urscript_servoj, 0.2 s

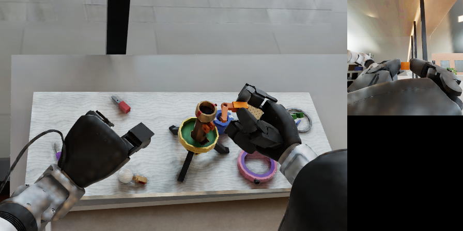R joints -29 -45 48 -21 79 -5 -33, 297 -10 249, -2 82 57, 100 3 -1, 12, tips -18 90 121, -16 110 113, -53 60 56. L joints -12 96 -46 -22 26 -10 66, 256 153 197, 60 -49 -63, 20 -67 71, 24, tips 2 66 127, 1 97 130, 42 40 58. Camera -135 202 780, 61 -16 -78, -8 -99 14
servoj([-0.5053, -0.7806, 0.8352, -0.3617, 1.3796, -0.0897, -0.5680]) # right
rq_move(224) # right
set_thumb([-0.018, 0.090, 0.121]) # right
set_index([-0.016, 0.110, 0.113]) # right
set_middle([-0.053, 0.060, 0.056]) # right
servoj([-0.2028, 1.6818, -0.8072, -0.3840, 0.4486, -0.1759, 1.1534]) # left
rq_move(189) # left
set_thumb([0.002, 0.066, 0.127]) # left
set_index([0.001, 0.097, 0.130]) # left
set_middle([0.042, 0.040, 0.058]) # left

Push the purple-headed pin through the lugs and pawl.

rq_move(255) # right
set_index([-0.016, 0.110, 0.114]) # right
servoj([-0.2641, 1.7100, -0.8059, -0.2392, 0.4721, -0.3148, 1.0235]) # left
rq_move(173) # left
set_index([0.001, 0.096, 0.130]) # left
